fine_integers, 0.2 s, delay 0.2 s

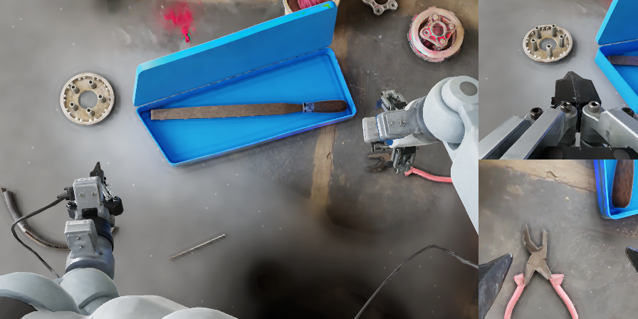R 494 -101 93, 0 21 -98, 84 52 11, 101. L 236 352 141, 71 39 -59, 48 -88 0, 0. Camera 127 33 1430, 17 7 -98, 38 -92 0
49412,-10064,9307,-14612,-26544,-2774,10082,23582,35197,14117,-25364,-6506,-12894,0

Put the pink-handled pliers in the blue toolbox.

50881,-18791,3526,-14585,-26738,-840,10140,23587,35191,14103,-25362,-6507,-12894,0
